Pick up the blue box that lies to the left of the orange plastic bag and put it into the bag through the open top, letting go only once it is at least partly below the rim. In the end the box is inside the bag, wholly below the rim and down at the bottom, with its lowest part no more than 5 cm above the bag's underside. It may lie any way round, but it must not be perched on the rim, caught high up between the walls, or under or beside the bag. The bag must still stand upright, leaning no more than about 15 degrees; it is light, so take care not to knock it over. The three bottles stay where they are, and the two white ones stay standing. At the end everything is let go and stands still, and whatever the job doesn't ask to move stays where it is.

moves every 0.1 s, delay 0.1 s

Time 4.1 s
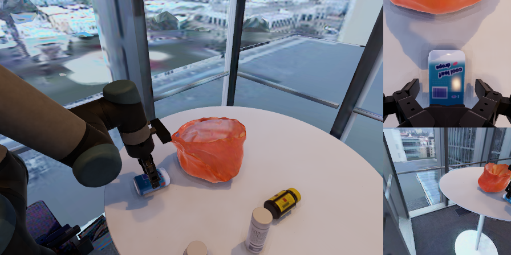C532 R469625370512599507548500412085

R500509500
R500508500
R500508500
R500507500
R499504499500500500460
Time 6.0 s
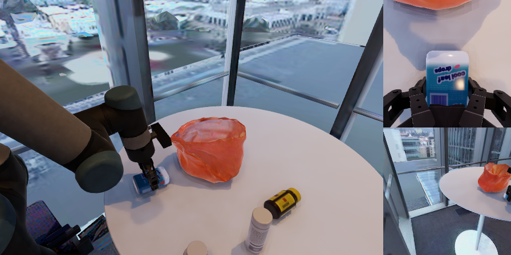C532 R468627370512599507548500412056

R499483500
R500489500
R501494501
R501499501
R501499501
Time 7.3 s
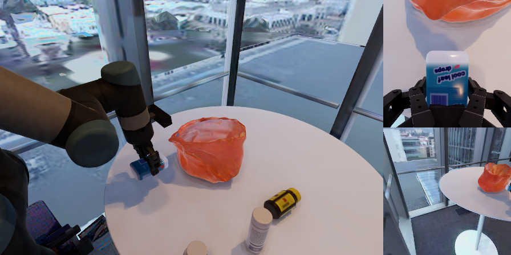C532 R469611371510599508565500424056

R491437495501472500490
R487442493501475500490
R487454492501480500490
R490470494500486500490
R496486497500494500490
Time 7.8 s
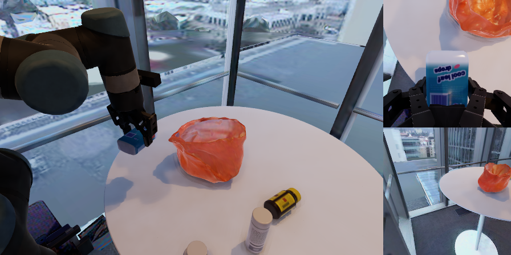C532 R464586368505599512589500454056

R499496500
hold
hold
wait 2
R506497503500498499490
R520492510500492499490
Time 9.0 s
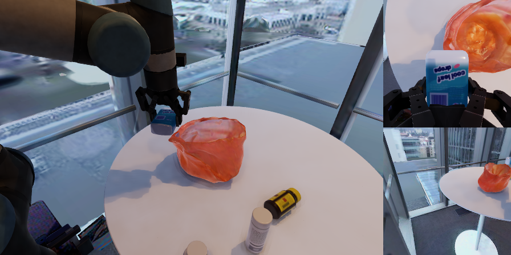C532 R486579379502599512599500486056

R576513533500474500490
R562515526501479501490
R540512516501487500490
R518507506500494500490
R505503501
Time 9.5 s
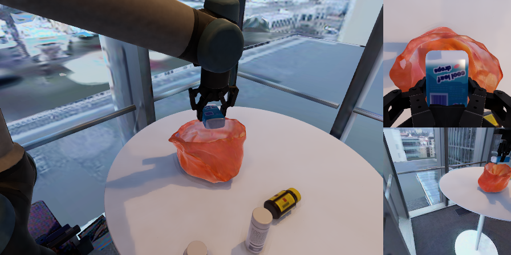C532 R514583392497599512598500520056

hold
hold
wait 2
R502509501
R506533503500502501490
R509562505500503501490
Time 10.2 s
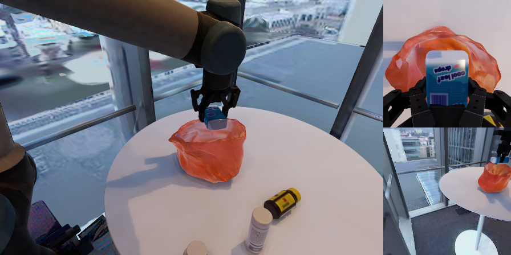C532 R516586392498599512598500520056

R507584504500504500490
R503589502500503500490
R497579500500503500490
R495554499
R495525498
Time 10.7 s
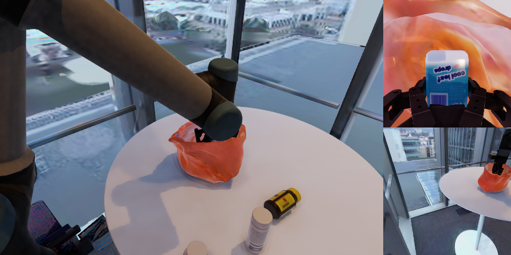C532 R518620394498599512599500516056

R497507499
R498501499
R498501499
R498501499
hold
hold
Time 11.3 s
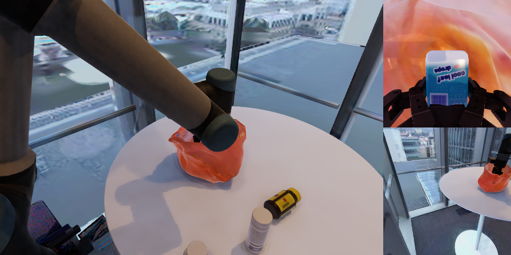C532 R517624393498599512599500515056

hold
R500500500500501500520
R500500500500501500520
R500499500500500500520
R500499500500500500514
hold
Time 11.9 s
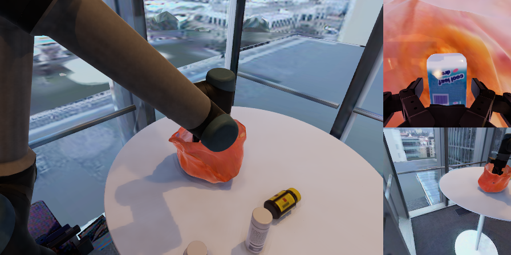C532 R517624393498599512599500515075

hold
hold
hold
R502491501
R504467502
R505436502
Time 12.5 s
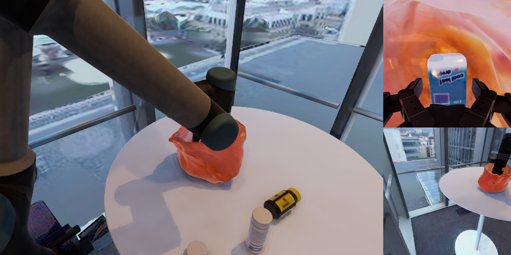C532 R517621393498599512599500514076

R502411501
R496403498
R491412496
R491439496
R495471498
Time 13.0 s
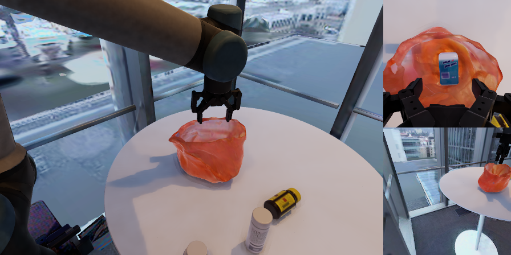C532 R516585393498599512599500514076

R499492500
hold
hold
hold
hold
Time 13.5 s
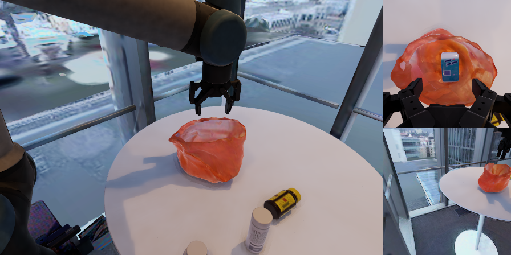C532 R515580392498599512599500514076

hold
hold
hold
hold
hold
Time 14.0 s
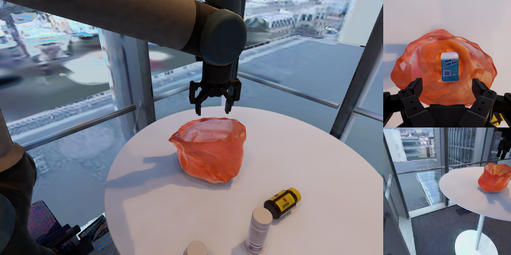C532 R515580392498599512599500514076

hold
hold
hold
hold
hold
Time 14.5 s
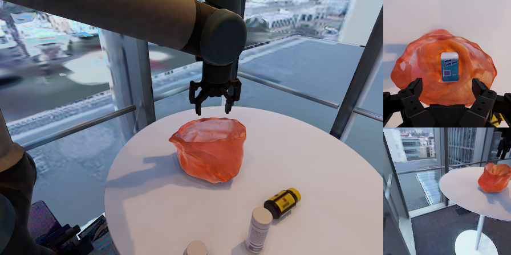C532 R515580392498599512599500514076

done
